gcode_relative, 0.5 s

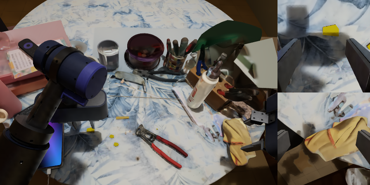R 351 -201 150, 7 12 -99, 89 -45 0, 73. L 436 255 63, 1 0 -100, 2 -100 0, 47. Camera 212 146 618, 51 -11 -85, -8 -99 8

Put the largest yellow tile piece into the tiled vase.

T1 G91 G1 X0.0 Y0.0 Z0.0 A0.0 B0.0 C0.0 S71.3
T2 G91 G1 X0.6 Y-8.4 Z-27.7 A0.0 B0.5 C0.1 S44.7
